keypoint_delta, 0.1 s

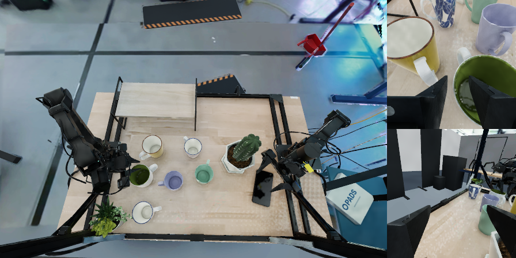R 285 732 105, -84 8 -54, -55 -14 83, 80. L -251 827 186, 71 69 17, 21 3 -98, 29. Camera 932, 0 91 41, 100 0 0

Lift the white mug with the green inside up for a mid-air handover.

R500500500 L501505501499500504501500495
